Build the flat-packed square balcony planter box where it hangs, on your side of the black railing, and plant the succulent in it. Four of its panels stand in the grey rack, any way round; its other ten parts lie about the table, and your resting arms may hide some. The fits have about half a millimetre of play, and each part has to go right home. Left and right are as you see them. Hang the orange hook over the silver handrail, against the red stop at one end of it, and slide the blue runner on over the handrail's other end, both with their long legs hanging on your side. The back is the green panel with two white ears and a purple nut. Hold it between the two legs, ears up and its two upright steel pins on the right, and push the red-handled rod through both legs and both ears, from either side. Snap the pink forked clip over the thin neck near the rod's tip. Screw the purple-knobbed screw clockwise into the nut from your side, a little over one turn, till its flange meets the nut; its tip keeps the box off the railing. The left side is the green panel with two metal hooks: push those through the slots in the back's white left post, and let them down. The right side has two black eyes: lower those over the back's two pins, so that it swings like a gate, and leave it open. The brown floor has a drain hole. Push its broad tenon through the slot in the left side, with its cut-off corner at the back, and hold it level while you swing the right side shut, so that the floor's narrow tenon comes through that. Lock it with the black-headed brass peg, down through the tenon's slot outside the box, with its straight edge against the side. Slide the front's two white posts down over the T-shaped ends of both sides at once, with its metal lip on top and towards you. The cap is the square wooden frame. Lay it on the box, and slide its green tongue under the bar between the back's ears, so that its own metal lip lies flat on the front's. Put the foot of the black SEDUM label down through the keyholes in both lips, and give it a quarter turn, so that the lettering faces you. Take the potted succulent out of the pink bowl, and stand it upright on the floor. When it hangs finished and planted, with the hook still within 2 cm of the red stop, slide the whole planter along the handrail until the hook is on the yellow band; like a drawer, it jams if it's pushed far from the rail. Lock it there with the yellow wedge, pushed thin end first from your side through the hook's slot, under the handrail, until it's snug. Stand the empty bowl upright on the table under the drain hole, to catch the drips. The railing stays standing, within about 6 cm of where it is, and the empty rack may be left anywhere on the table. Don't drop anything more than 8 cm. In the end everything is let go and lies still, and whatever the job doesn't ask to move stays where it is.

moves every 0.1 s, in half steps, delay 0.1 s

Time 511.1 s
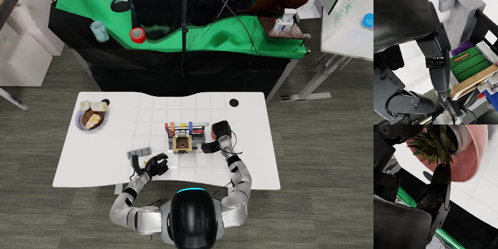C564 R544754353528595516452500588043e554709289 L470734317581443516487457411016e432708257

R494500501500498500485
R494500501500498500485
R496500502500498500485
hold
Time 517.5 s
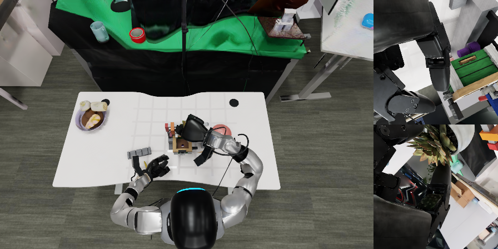C564 R501690338487577562401483499042e560688297 L470736316577440521484450415016e432709257

R474564478463478485490
R482566490462490484490
R486562498464500483490
R487554503470504486490
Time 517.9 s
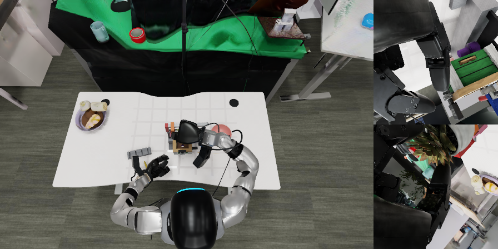C564 R497700334488588545401491491042e556688299 L470736316577440521484450415016e432709257

R489544504477506486490
R492536504483506489490
R492528504486506491490
R493522502490506494490
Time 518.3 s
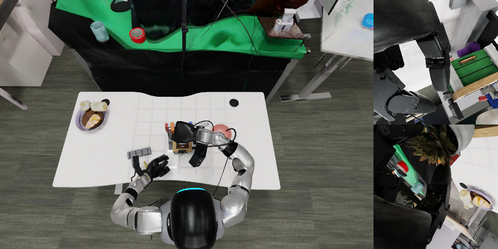C564 R495706334497593535400499495042e552689301 L470736316577440521484450415016e432709257

R493520502490504494490
R493516502493504496490
R493516502493504496490
R493516502493504496490
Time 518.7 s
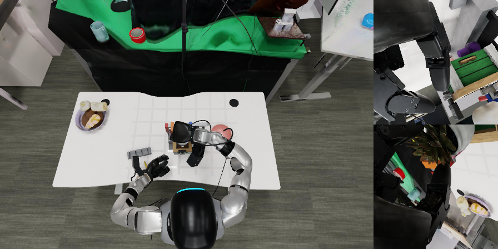C564 R495709334501595532400502497042e550689302 L470736316577440521484450415016e432709257

R496514502494504495490
R497510503495502496490
R499504502
R497504500
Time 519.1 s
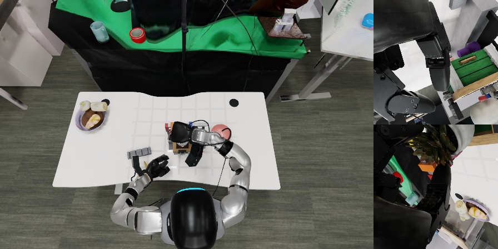C564 R494710334504595530400504498042e549689302 L470736316577440521484450415016e432709257

R497502500
hold
hold
hold
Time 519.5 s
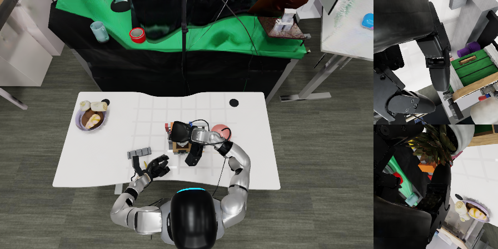C564 R494710335504596529400505498042e549689302 L470736316577440521484450415016e432709257

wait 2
R498506499
R498512499
R500514500499500502490
R502518501
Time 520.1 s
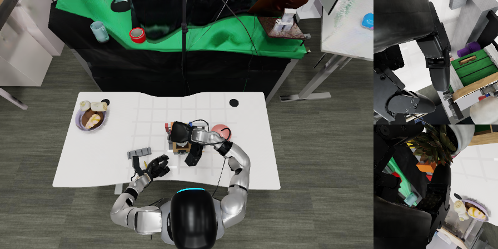C564 R494711334503596529400504498042e548689302 L470736316577440521484450415016e432709257

R502520501
R502518501
R502512501
R502508501
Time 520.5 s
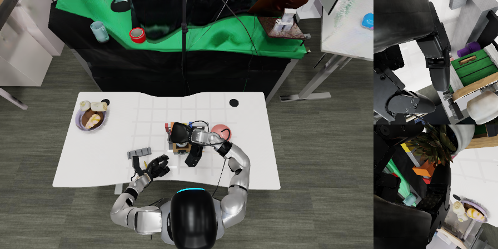C564 R494713334503596528400504498042e549691302 L470736316577440521484450415016e432709257

R502506501
R502506501
R502504501
hold
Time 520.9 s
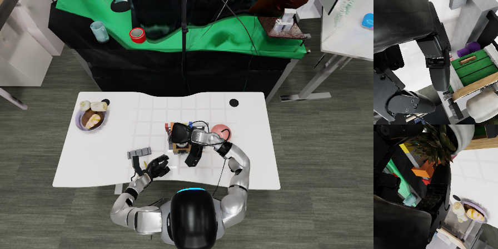C564 R494714334503596528400504498042e549691302 L470736316577440521484450415016e432709257

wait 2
R502502501499502502490
R502502501499504502490
R502508501499506502490
R502512501500508500490
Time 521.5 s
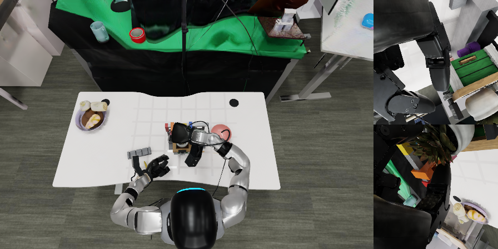C564 R494715335503596527400503500042e549691301 L470736316577440521484450415016e432709257

R500514500500508500490
R498516499500506500490
R498516499500508500490
R497518497500508500490
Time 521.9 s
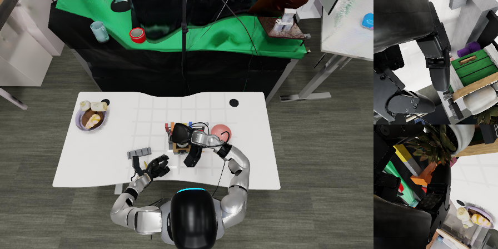C564 R494718335504596527400503505042e549693301 L470736316577440521484450415016e432709257

R496516499502508501490
R497516497503508500490
R498518499503506500490
R497520497
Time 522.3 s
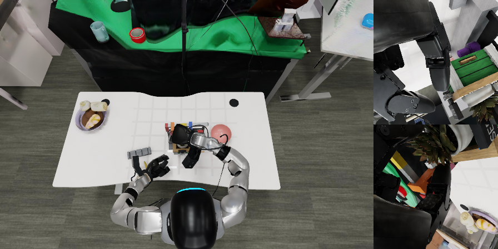C564 R494721335506596527401503510042e549696300 L470736316577440521484450415016e432709257

R497522500
R497520500
R500518500
R498518499
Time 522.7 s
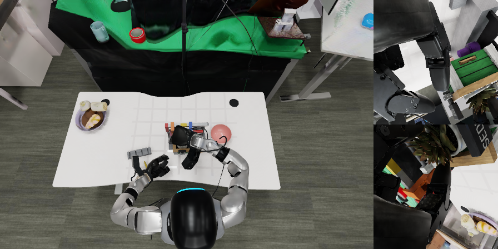C564 R494724335506596527401503511042e549698299 L470736316577440521484450415016e432709257

R497518497
R498516499
R498512499
R498506499
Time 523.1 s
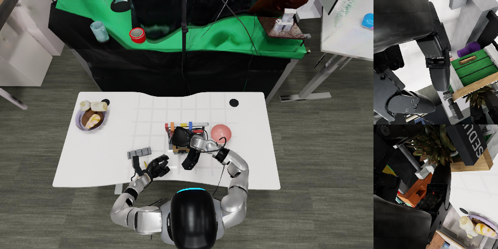C564 R494727335506596527401503511042e549699298 L470736316577440521484450415016e432709257

R498504499
R500504497
R500504497
R500502497
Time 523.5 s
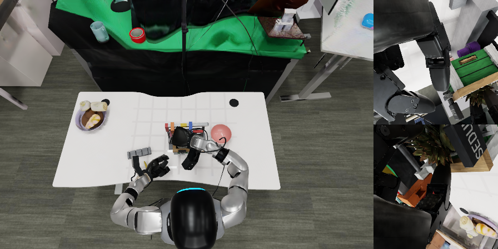C564 R494727335505596528401502511042e549699298 L470736316577440521484450415016e432709257

R498502496
R500502497
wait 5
R498502499498502499526
R498502499498502499526
R500502500500502500520
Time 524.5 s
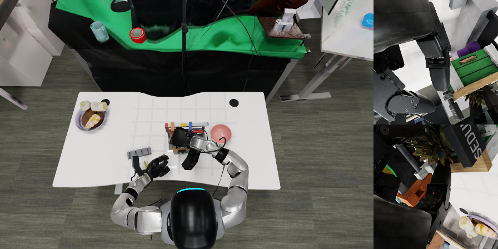C564 R494728334506596527401503511046e548699298 L470736316577440521484450415016e432709257

R500496503500502503514
R500496503502500501510
R500496503502500501508
R500496503502500501506
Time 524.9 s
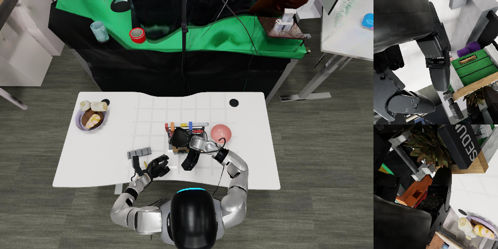C564 R494728334506596527401503511057e548699298 L470736316577440521484450415016e432709257

R500496503502500501506
R500498503500500500505
R502498501500500500505
R500500500500500500505
R500498500500500500505
R500498500500500500505
R500500500500500500505
R498500499500500500505
R498490496500500500505 L495500503502500504505
R498480493500500500505 L488498508505498507505
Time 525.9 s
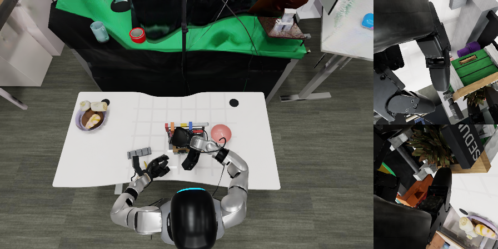C564 R494728334506596527401503512058e549699298 L470736316577440521484450415016e432709258

R499464486499500502505 L473496519511496517508
R500456482 L458492528516494524508
R517460467497498500500 L444490536520492535511
R533468454 L435490540520490538510
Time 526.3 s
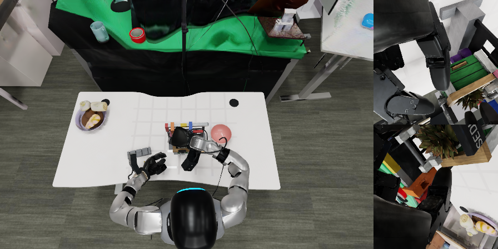C564 R494722332506596527401503511058e550698298 L466735319582446519490454412019e431707259

R541474467506508508500 L433490540519490542512
R535474483516520516500 L433490540517490543510
R531474503522532521500 L444490542511494546512
R532476511523536519500 L454492542508498546510
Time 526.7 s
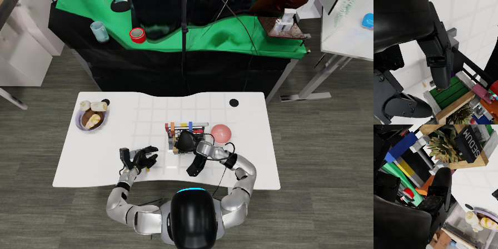C564 R501718327503595530402498517058e557700294 L455733326592464518504463407026e429703263

R538482511522538521500 L474492541504506548512
R543486507519538521500 L489496538500512547510
R550504490515538523500 L503492537497516547511
R553520471511534525500 L510490535494516545509
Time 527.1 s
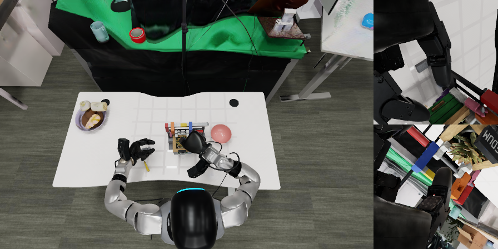C564 R507717327500592539409484537058e561705287 L452730333599489512507468406032e429699269

R536516475507522516500 L505494519496510530508
R539510475510514513500 L506490518496510530509
R547516469511512515500 L511480525497512534508
R558510481515518513500 L513466534495514543509
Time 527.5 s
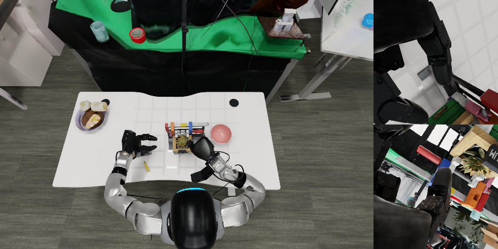C564 R514721322496591542417474549058e567709277 L454728337600508503505466406037e430694274

R550482505524520509500 L509466533494514545508
R536474517522516505500 L498456530493508546510
R529484509514512502500 L490448531491502548509
R514494502507506501500e498508483 L483436530491494545511
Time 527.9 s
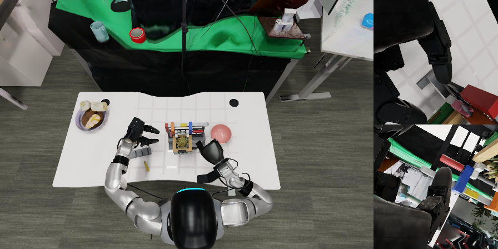C564 R522720323496586551424464554058e571708268 L457719344594532493505465406041e432685281

R507500498e497510487 L478430529493488543510
R501504496 L482448519494488532509
R502508494 L486450517496486533511
R502510494 L492444516498486537510
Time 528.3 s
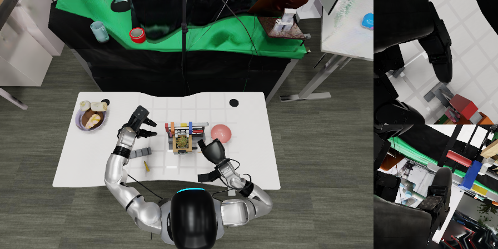C564 R523718323496584554426461554058e571709267 L455708347585552494516463408047e435675286

R501510493 L502446517502490544512
R499508494 L507466514503494547510
R498504496 L514486512507500548509
L518492513510504547508
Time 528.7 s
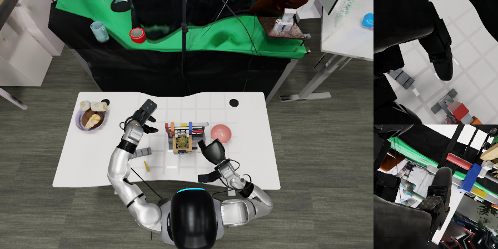C564 R523719323497584554425462555058e571709266 L458700349571570496526468409053e440669290

L519498511514510546507
L524498512517514545506
L527498512521516544505
L531496513522518542505
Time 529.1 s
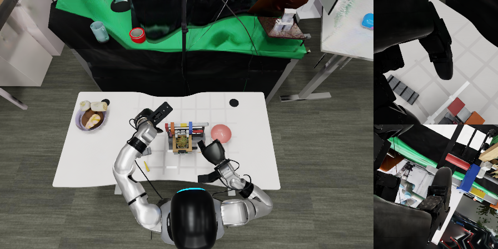C564 R523719323497584553425463555058e571709266 L464701350551586494525479406055e445668293

L533494514523520538505
L531490513521520534505
L521488512519514527505
L517486511517512520500
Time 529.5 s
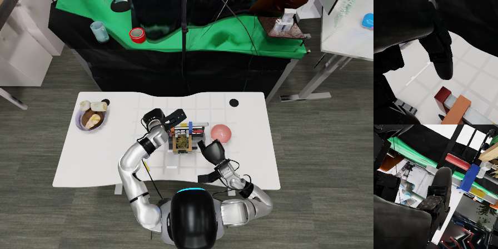C564 R523719323497584553425463555058e571709266 L471703350532595496515490402055e449668295

L515484510517510517500
L514484512516508516500
L514482512517508514500
Re494508495 L510482513514506512500
